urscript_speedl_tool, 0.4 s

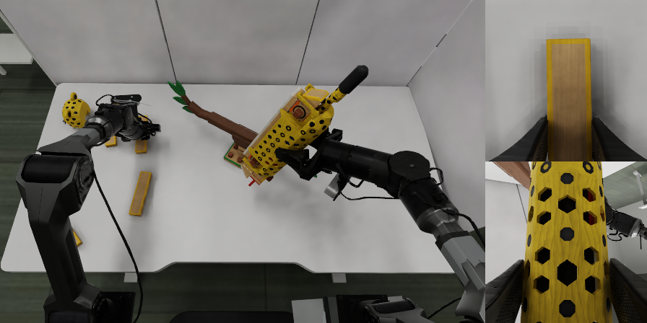R 106 566 309, -79 39 48, -60 -26 -76, 62. L -295 839 490, -2 94 33, 100 -1 9, 31. Camera 856, 1 90 43, 100 -2 0

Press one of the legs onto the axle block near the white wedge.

speedl(in_tool([0.000, 0.000, 0.000, 0.00, 0.00, 0.00]), a=5) # right
rq_move(200) # right
speedl(in_tool([0.001, 0.001, 0.000, 0.00, 0.00, 0.00]), a=5) # left
rq_move(255) # left
